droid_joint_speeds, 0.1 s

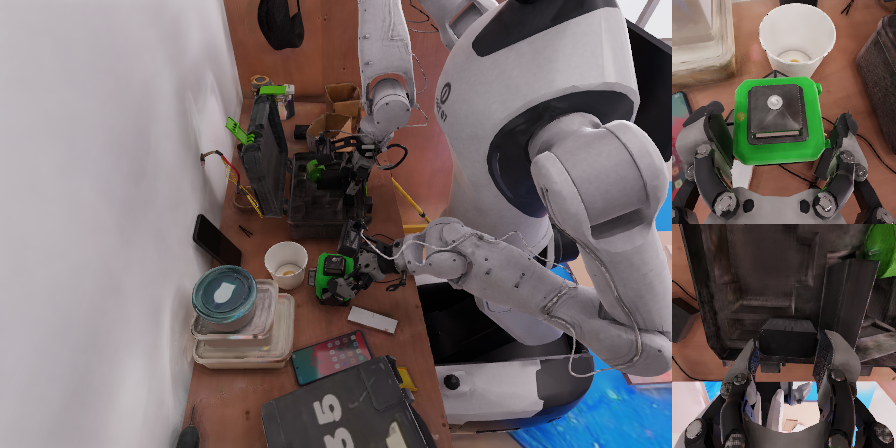R joints -129 81 121 -139 110 29 -28, 277 -128 112, 34 0 -94, 0 -100 0, 56. L joints 113 -68 -60 -131 89 23 -32, 326 117 88, 84 -20 -50, -22 -97 1, 97. Camera 357 592 790, -4 -65 -76, -100 6 0

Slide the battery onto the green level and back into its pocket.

[-0.12, 0.00, -0.10, -0.24, 0.00, -0.28, -0.61, 0.62, 0.02, 0.31, -0.22, -0.03, -0.38, -0.40, 0.13, 0.40]
